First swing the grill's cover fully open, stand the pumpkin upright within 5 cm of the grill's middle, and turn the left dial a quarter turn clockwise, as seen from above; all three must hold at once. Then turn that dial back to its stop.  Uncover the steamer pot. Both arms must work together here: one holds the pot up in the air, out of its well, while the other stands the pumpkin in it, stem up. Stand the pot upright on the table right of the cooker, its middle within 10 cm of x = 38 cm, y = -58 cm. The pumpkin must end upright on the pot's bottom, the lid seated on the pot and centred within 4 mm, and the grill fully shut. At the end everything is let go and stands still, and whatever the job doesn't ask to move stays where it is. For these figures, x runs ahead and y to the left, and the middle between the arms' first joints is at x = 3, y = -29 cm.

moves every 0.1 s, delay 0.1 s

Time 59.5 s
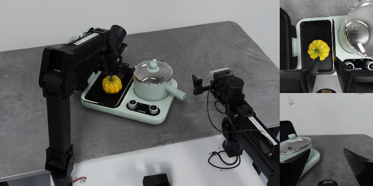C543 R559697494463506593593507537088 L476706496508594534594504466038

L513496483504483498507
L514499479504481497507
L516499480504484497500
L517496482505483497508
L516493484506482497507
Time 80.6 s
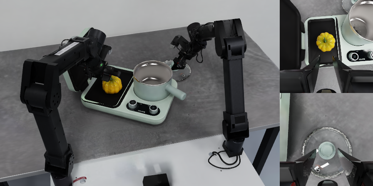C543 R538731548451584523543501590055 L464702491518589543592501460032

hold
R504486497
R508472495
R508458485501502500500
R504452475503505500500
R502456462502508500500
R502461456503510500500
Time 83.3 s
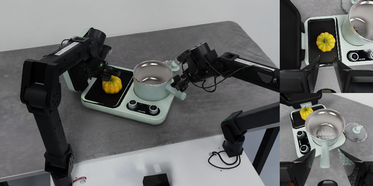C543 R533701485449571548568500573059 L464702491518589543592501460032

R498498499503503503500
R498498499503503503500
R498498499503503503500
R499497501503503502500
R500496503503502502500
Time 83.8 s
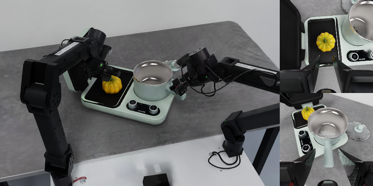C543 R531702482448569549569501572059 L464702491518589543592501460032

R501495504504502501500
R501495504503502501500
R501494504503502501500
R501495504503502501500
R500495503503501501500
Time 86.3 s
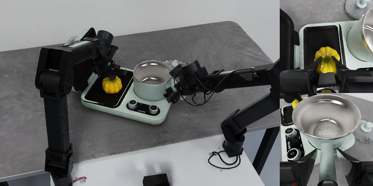C543 R526719489447567551569499572051 L469713506520588543591499460024

R499500500500499500460 L498504499499500501475
R499500500499499500463 L497505499499500502489
R499500500500499500473 L497505498
R499500499500499500473 L496505498
R499500499500500500473 L497504498
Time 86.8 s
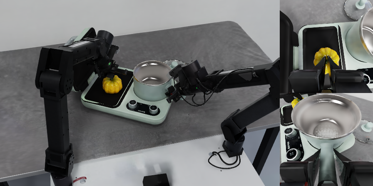C543 R526719490447567551569499572028 L470713507521588543591499459003

L497504499
L497504499
L497503499
L497503498
L497503498
L497503499
L497503499
L497502499
L498502499
L498502500
L498502500
L498502500
L498501500
L498501500
L498501500
L498501500
L498501500
L498501500
hold
R500491500 L499493500
R501481500 L499485500499499501498
R501475500499499501490 L498472497
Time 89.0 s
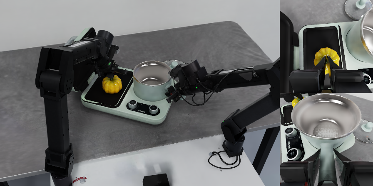C543 R527718489447568551569499573028 L469713507518589542591501459003

R499470502 L504458496
R495464505503500504490 L508447496503501494498
R494461508504501505490 L508442493504502494498
R494468510505502505490 L509454493503502494498
R495479510505502505490 L510467495502502494498
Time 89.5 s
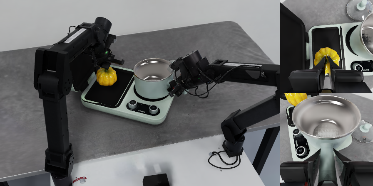C543 R528710487448572546567500574028 L465698504513591540592504461003

R496485509504502504490 L511476497502502494498
R496485509505502505490 L511478498503502494498
R495484509505502505490 L511479499503502493498
R494483510505502505490 L511478500504502493498
R496486509505502504490 L511477500504502493498
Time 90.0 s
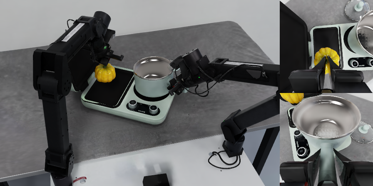C543 R527708487448571547567500574028 L465693502512591539592504461003

R497490507503501503490 L511477500504502493498
R499495503 L512479500504502493498
R499498501 L512482501504502493498
L512484502504502493498
L512485502504502493498
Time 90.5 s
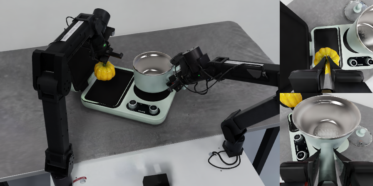C543 R527706489447569550568500573028 L464690502513591539592504461003

L512485502504502493498
L512485502504502493498
L510488502503501495498
L507493501502501497498
L503497500
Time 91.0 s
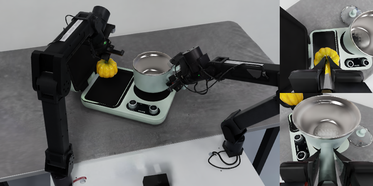C543 R526706489447568550568500573028 L467687502517589542592501460003

hold
hold
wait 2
R501500496501493501490 L512497491500505500498
R503500492501487501490 L523493482500510500498
R502501492500489500490 L520494484499509500498
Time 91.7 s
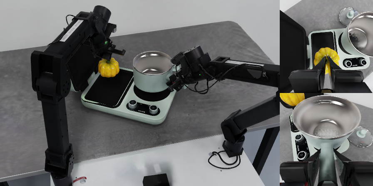C543 R527705489444567548565501576028 L470686500520589542590500457003

R502505490499487499490 L518490485499511500498
R504507488499485498490 L520485485499514501498
R503506488499485499490 L523484484500515500498
R502506485498483499490 L523484483499516501498
R502506484498481500490 L523482483499517501498
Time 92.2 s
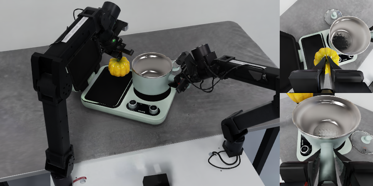C543 R528704487435566538550500586028 L480679494528588538580499440003

R501505484498483500490 L520484485499515501498
R500502484498483501490 L522490482498515501498
R500501483498482501490 L525492479498516502498
R500502483498483501490 L526493479499515501498
R500503481497482502490 L527497479499514501498
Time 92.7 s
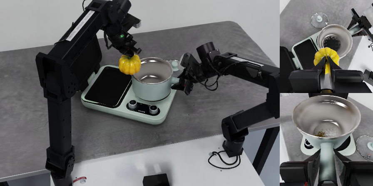C543 R530705484430567524531498595028 L492671486536588530564499423003

R500502480496481502490 L529500479499514501498
R500501479496481502490 L528502480499514501498
R499501477495481503490 L529504480499514500498
R500501476494480504490 L531505481499514500498
R499500476494482504490 L530505482499512500498
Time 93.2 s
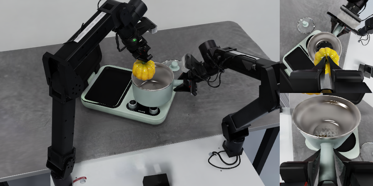C543 R531706481427568508506495600028 L507671476542588520545499411003

R499499474493481504490 L522517487500509501498
R499498473493479505490 L516529490500507501498
R499497474492483506490 L511526495500505500498
R497496476491489506490 L507525499501503499498
R495494479491494506490 L503526500502502498498
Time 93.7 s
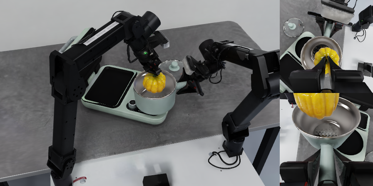C543 R533707479429570494486494599028 L513681472542589514536498407003

R495494481490497506490 L502527500
R495495481490497506490 L503517501
R495495481490497506490 L503512502
R495495481490497506490 L501512501
R496495484491498506490 L501513500
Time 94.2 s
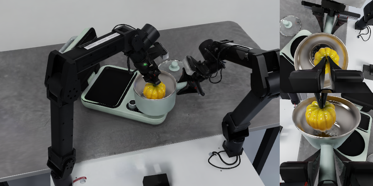C543 R533706477428568490483496599028 L514692472543589515536499407003

R496496489494499505490 L501510500
R498498493496499503490 L501507501
R499500496 L501506500
R500500498 L501507500
L501507500
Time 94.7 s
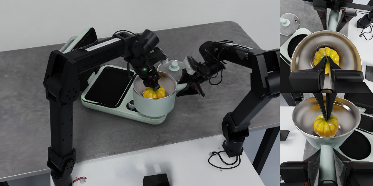C543 R532705474425565486482501598028 L514696472544589515536499407003

L501506500
L500503500500501500528
L500502500500501500528
L500502500500501501519
hold
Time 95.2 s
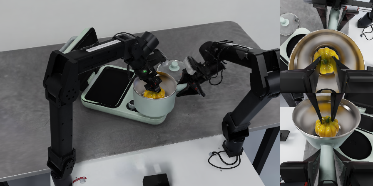C543 R532706474425565486482501598028 L514698472544588516535499407028

hold
hold
hold
hold
hold
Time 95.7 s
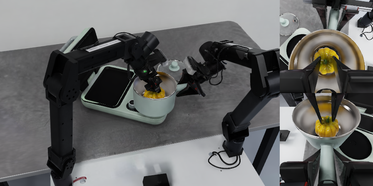C543 R532706474425565486482501598028 L514698472544589515535499406029

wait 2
L496487498
L492473497
L489463498500499499500
L486462499
L488469499499499498500
L482478505497496495500
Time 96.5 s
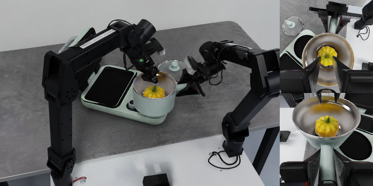C543 R531705474425564485482501598028 L510684472544588516536499407029

L474483512496492491500
L474485514496491490500
R509500508501502499490 L474486514497491489500
R518500516501505499490 L474487513496491488500
R518500516500504499490 L476488513497491489500
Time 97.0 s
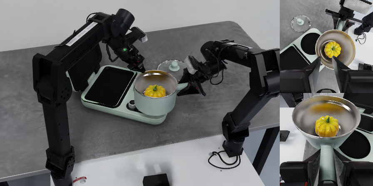C543 R534705476425564487484501599028 L498679478552584517547489412029

R521501516500504500490 L478487512498491488506
R526502517500505500490 L477486511498491487506
R525501516500505500490 L478487511498492488500
R525503514499505501490 L478487511498492488500
R528506514498505501490 L476487511498491488500
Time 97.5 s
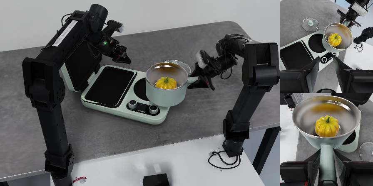C543 R545706486424565496494499600028 L485674484562576523557477421035

R526507512498505501490 L478487510499491489500
R527506508499505501490 L478487509499491488500
R530507506498505501490 L476487510498491487500
R528506505498505501490 L477488510498491489500
R529506502497504501490 L476488511498491489505
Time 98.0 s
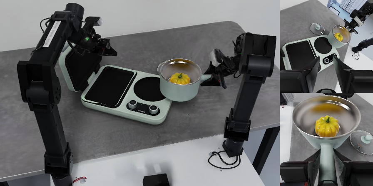C543 R560709494424565505505498600028 L473670489569566531564464433035

R532505500497505500490 L474488512498491487505
R530505498496504500490 L475489511499492488500
R530506497496504500490 L475490512498492488500
R531509497495504500490 L472490513498492488500
R529509496494504500490 L473491513498492489500
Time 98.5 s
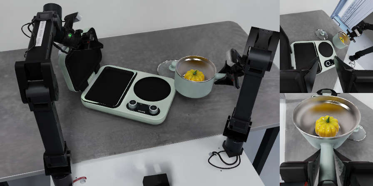C543 R575711498425564514515496599028 L459667495573556539567451445039

R524514499494504500490 L473491512498492488500
R521519501494504501490 L470491514498492488500
R520521503495503501490 L469492514498492488500
R514522502495502500490 L470495513498493488506
R508524499495501500490 L469496513498493488506
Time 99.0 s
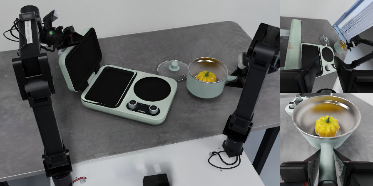C543 R588718503426564520522496597028 L444665502575545547565437457040

R505524497494501501490 L469496514499493488500
R501523494494501501490 L469498513498493488500
R498522491494500501490 L467500513498493487500
R496520490494500502490 L470502512498493488500
R496516490494500502490 L471506511497493487500
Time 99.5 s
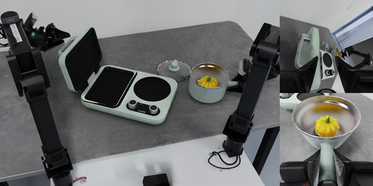C543 R591729505427565521524495597028 L427668509576533556556423471045

R495512490494500501490 L471509512497493485500
R495508490494500501490 L477508509497495488500
R496505490494500502490 L481512507496496487506
R496505490494499501490 L482515506495496484506
R496504490495499501529 L484523504492496481505
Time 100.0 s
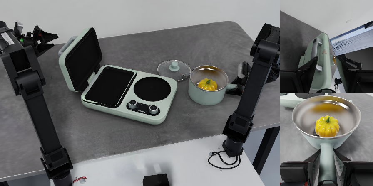C543 R590731505427564522525496597028 L417674513575523561543412481049

R496504490495499501529 L489525502491496481500
R497505489494498500524 L498523497492498482500
R500509488493498497505 L501521495492499483500
R507496488494498497500 L501509496496500489500
R513482491496498497500 L500498499500501495500
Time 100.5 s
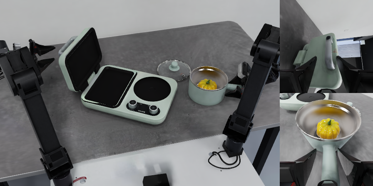C543 R589730504425563519525499597055 L414688512577512563516401499052

R517469494 L499495500
R516466494 L500496499
R512473494 L500497499
R501477503496500497500 L500497499
R493477514495501494500 L500498499
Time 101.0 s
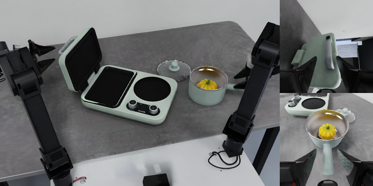C543 R595717504426564519525499597055 L414687512577510563515401498052

R490475519495502492500
R485482521494503493500
R481488522494504493500
R479492524495504492500
R479496526497505492500
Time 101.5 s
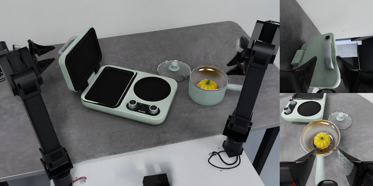C543 R587708513432572516526503597055 L414687512578510562514401497052

R477500527498505493500
R478502527499505493500
R477502528499505493500
R476503528500505494500
R476504528500505495500
